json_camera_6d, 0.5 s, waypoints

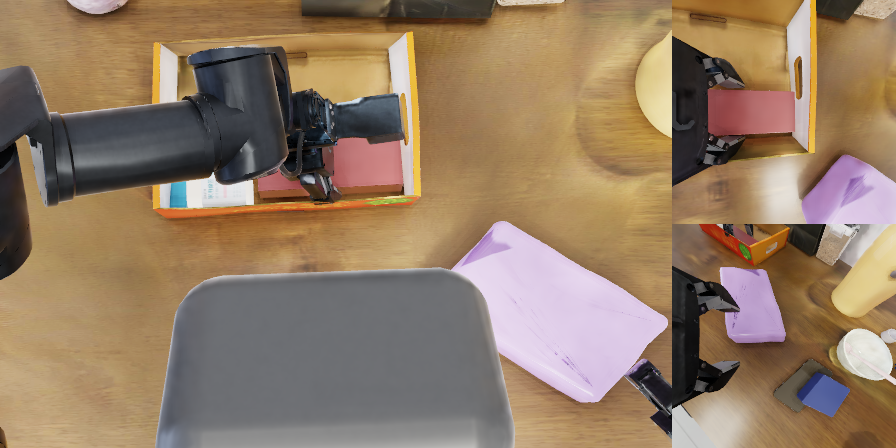R 354 190 934, -8 -20 98, 65 74 20, 77. L -9 -77 1094, 28 19 94, 5 98 -21, 75. Camera 1082, 0 -21 -98
{"right": {"position": [0.354, 0.190, 0.934], "rotation": [0.759, -0.648, -0.071, 0.647, 0.736, 0.200], "gripper": 0.077}, "left": {"position": [-0.009, -0.077, 1.094], "rotation": [0.960, -0.104, -0.260, 0.049, 0.976, -0.212], "gripper": 0.075}}

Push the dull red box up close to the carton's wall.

{"right": {"position": [0.354, 0.190, 0.934], "rotation": [0.758, -0.648, -0.072, 0.647, 0.735, 0.203], "gripper": 0.076}, "left": {"position": [-0.010, -0.079, 1.086], "rotation": [0.958, -0.160, -0.237, 0.051, 0.911, -0.408], "gripper": 0.078}}
